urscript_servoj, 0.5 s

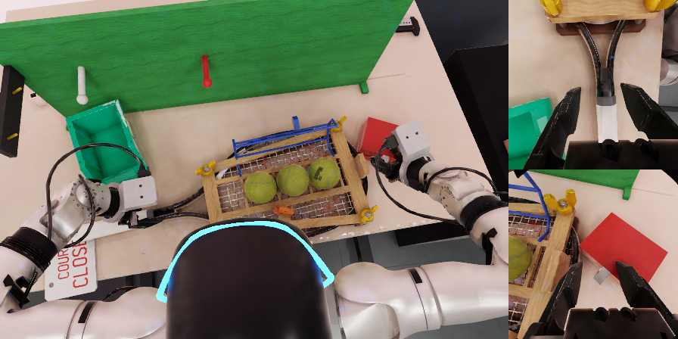R joints -47 -106 81 -5 91 5 15, 266 -309 57, 62 19 -76, 29 -96 0, 48. L joints -57 98 -72 -19 -41 10 -50, 208 181 59, 4 -51 -86, -100 -9 0, 53. Camera 59 -4 692, 31 -4 -95, -11 -99 0
servoj([-0.8172, -1.8427, 1.4067, -0.0818, 1.5884, 0.0834, 0.2633]) # right
rq_move(106) # right
servoj([-0.9955, 1.7029, -1.2601, -0.3272, -0.7127, 0.1668, -0.8802]) # left
rq_move(91) # left

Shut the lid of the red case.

servoj([-0.8051, -1.8418, 1.4131, -0.0831, 1.5912, 0.0827, 0.2599]) # right
rq_move(107) # right
rq_move(93) # left
